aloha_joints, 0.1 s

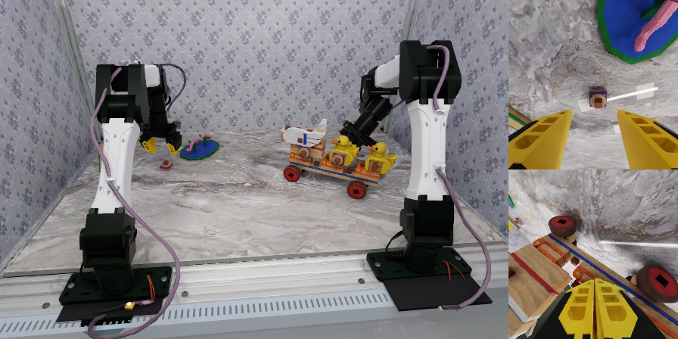R joints -7 120 93 -81 -37 3, 344 -243 91, -17 62 -77, -31 -77 -55, 0. L joints -2 139 128 -77 0 15, 479 290 60, 3 0 -100, -29 -96 -1, 60. Camera -441 78 510, 86 -8 -50, -9 -100 0
[-0.038, 2.426, 2.235, -1.350, 0.007, 0.262, 0.64, -0.118, 2.087, 1.624, -1.407, -0.641, 0.054, 0.00]

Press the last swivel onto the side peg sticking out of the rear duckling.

[-0.044, 2.421, 2.206, -1.359, 0.005, 0.256, 0.63, -0.118, 2.087, 1.624, -1.407, -0.641, 0.054, 0.00]
